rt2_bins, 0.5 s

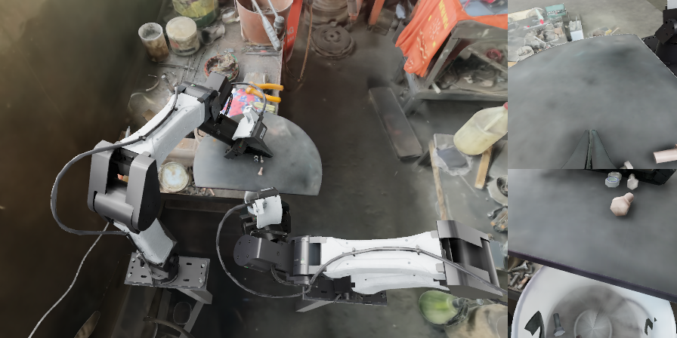R 155 4 158, 89 31 -35, 33 -94 1, 66. L 257 -8 216, -22 -87 -44, -96 28 -8, 0. Camera -121 -1 853, 46 3 -89, 8 -100 1

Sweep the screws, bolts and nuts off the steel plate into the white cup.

0 128 128 128 128 128 128 101 92 128 126 128 128 128 255
